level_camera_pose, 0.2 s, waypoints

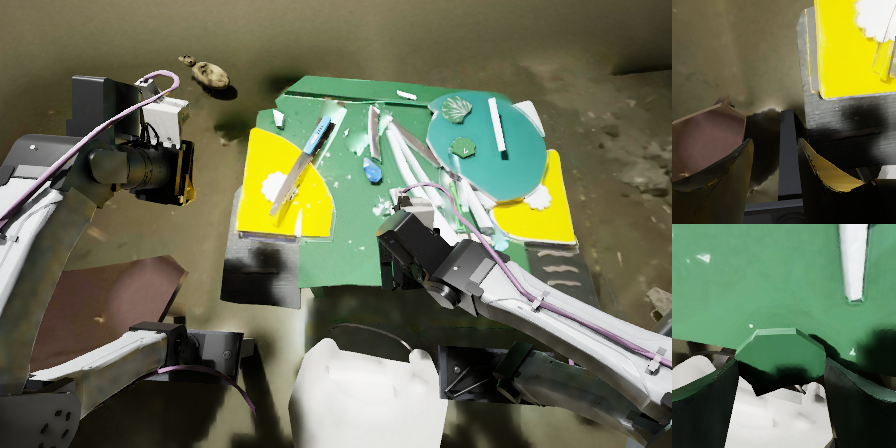R 132 678 119, -12 93 35, 99 8 12, 64. L -267 561 240, 9 90 42, 98 0 -19, 33. Camera 727, 1 95 30, 100 -1 0
R533670280488593535599508512064 L433640310509590542598500481033

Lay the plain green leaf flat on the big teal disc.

R542656291485590541599512510022
